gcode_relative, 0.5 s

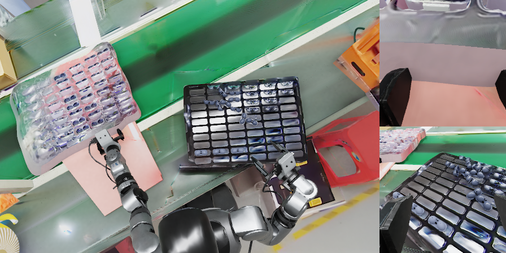R 167 -282 209, 88 36 -30, 35 -93 -8, 80. L 442 251 12, 78 16 -60, 19 -98 -2, 79. Camera 146 -50 1084, 20 -3 -98, -32 -95 -4

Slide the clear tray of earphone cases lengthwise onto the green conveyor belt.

T2 G91 G1 X-0.5 Y-1.2 Z-1.2 A0.0 B0.0 C0.0 S79.8
